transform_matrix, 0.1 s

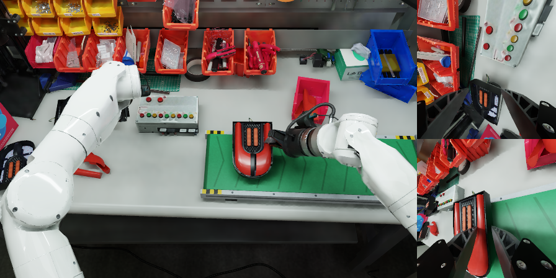R 541 -168 106, 47 49 -73, -5 -81 -58, 26. L 702 273 142, 53 24 -82, -82 -11 -56, 60. Camera -9 -12 965, 56 2 -83, -2 -100 -4
right matrix: 0.879 -0.053 0.473 0.541 -0.314 -0.812 0.492 -0.168 0.358 -0.581 -0.731 0.106; gripper: 0.026
left matrix: 0.220 -0.821 0.527 0.702 -0.966 -0.108 0.236 0.273 -0.137 -0.560 -0.817 0.142; gripper: 0.060

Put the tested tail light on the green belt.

right matrix: 0.881 -0.056 0.470 0.538 -0.313 -0.814 0.490 -0.167 0.355 -0.578 -0.735 0.094; gripper: 0.013
left matrix: 0.220 -0.822 0.526 0.702 -0.966 -0.108 0.236 0.273 -0.138 -0.560 -0.817 0.142
